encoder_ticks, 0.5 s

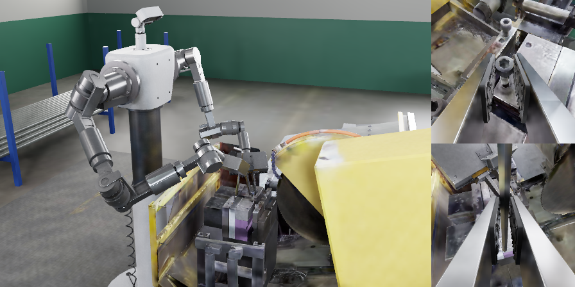R joints 147 -55 -131 -89 96 73 -36, 482 -147 174, 15 80 -58, 97 -22 -6, 8. L joints -107 -92 149 -98 -12 58 -3, 513 -39 43, 38 -67 -64, -87 -49 1, 14. Camera 958 -1669 868, -33 88 -34, 94 35 0
3723,1419,553,1035,3137,2876,1634,8,830,998,3748,933,1909,2710,2018,14

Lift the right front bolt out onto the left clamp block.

3700,1445,588,954,3062,2883,1734,0,834,977,3723,912,1908,2747,2039,0
